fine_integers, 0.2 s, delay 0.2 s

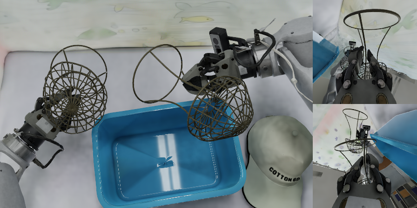R 496 -40 269, -15 94 -31, -57 -34 -75, 8. L 491 216 220, 77 -64 -8, 56 61 56, 8. Camera 239 29 919, 30 -1 -95, -2 -100 0
49586,-3985,26894,-18635,4866,5560,804,49116,21575,21979,9939,13179,-753,835

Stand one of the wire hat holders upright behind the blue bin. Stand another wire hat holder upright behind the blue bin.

50983,-5220,25457,-18051,7078,6042,0,52376,21226,19556,8506,14645,-1299,0
